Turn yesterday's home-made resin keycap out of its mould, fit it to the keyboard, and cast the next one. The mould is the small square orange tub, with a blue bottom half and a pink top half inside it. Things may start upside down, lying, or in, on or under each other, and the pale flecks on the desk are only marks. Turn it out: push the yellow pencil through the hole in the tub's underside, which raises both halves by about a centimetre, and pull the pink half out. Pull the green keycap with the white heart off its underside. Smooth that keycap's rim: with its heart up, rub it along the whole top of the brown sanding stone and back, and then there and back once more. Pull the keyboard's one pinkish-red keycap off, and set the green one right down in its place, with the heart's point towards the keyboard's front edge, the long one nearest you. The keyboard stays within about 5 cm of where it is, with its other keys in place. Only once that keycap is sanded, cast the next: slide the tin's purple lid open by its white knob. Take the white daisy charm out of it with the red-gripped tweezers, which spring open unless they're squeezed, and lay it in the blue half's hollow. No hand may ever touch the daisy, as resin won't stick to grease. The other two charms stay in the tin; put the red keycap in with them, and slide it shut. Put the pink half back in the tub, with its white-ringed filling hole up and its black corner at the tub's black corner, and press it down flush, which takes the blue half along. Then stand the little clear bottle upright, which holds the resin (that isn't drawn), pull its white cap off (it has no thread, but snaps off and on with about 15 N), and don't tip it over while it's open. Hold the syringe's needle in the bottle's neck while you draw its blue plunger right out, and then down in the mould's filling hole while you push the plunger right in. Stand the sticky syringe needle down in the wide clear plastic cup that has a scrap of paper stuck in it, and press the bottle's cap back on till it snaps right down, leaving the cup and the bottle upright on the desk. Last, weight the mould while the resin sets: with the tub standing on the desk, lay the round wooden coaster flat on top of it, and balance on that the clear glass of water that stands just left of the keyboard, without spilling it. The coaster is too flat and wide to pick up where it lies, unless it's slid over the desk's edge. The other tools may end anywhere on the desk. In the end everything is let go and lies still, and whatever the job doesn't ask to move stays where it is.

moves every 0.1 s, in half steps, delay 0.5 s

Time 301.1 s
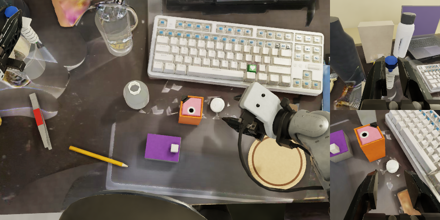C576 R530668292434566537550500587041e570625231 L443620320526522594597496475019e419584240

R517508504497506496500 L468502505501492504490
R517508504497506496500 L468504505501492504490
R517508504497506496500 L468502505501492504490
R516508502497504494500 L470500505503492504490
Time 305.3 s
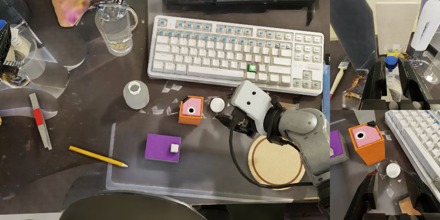C576 R527672294434566537550501587041e568627233 L430640324514521597599498486019e417599247

R505518507497504496500 L502524498
R505518507497504496500 L502516498
R505520509497504496500 L502506498
R507518507497504496500 L504504497
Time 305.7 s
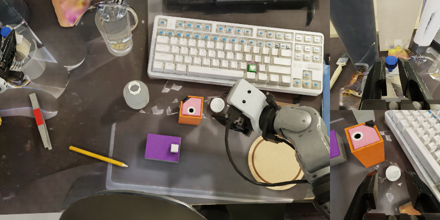C576 R526673295435566537550500587041e566629234 L429646324513521597599499487019e417604248

R507518507497504494500 L504506497
R505518507497504494500 L504506497
R505518507497504496500 L504504497
R511516504497506496500 L504504497
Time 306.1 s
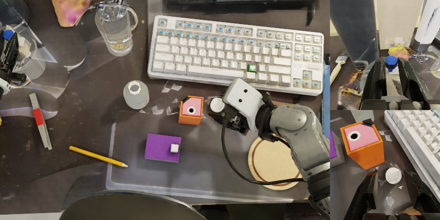C576 R525675296434566537550501587041e565630235 L429648324513520597599499487019e417607249

R512512502497504496500 L504504497
R512508502 L504504497
R510510500 L504504497
R512510502497504496500 L504504497
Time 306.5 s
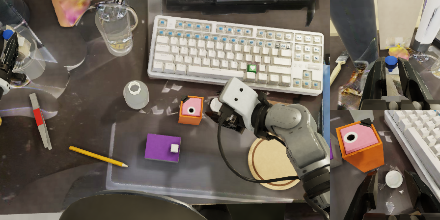C576 R523676297434566537550501587041e564630236 L429649324513520597599499487019e417607249

R512508502497504496500 L504504497
R512508502497504496500 L504502497
R512508502497504496500
R512508502497504496500
R512508502497504496500
